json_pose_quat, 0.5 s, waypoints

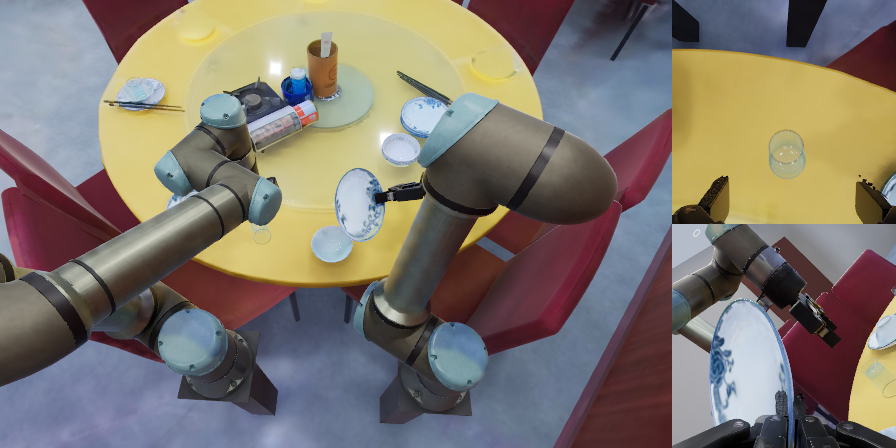R 352 -108 224, -30 95 0, 63 20 -75, 5. L 348 204 165, 0 0 -100, -3 100 0, 87. Camera -181 -21 979, 52 2 -86, 5 -100 1
{"right": {"position": [0.352, -0.108, 0.224], "rotation": [0.692, -0.614, -0.350, -0.147], "gripper": 0.005}, "left": {"position": [0.348, 0.204, 0.165], "rotation": [0.001, 0.017, -1.000, 0.001], "gripper": 0.087}}

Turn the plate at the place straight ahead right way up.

{"right": {"position": [0.352, -0.107, 0.224], "rotation": [0.699, -0.698, -0.106, 0.112], "gripper": 0.000}, "left": {"rotation": [0.001, 0.017, -1.000, 0.003]}}
